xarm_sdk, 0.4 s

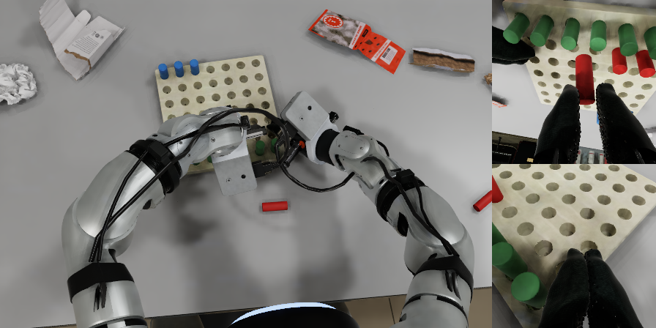R 401 -61 23, 59 64 -50, 74 -67 1, 0. L 373 15 86, 35 -10 -93, -9 99 -14, 12. Camera 7 31 963, 34 -4 -94, -11 -99 0
right.set_servo_cartesian([401.0, -60.6, 23.2, 178.4, -60.0, 49.0])
right.set_gripper_position(0)
left.set_servo_cartesian([372.5, 14.9, 85.7, -171.5, 19.5, -171.7])
left.set_gripper_position(131)

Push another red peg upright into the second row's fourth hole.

right.set_servo_cartesian([396.6, -60.3, 17.3, 179.9, -58.4, 47.6])
left.set_servo_cartesian([380.8, 21.0, 71.9, -179.8, 24.4, -175.6])
left.set_gripper_position(0)
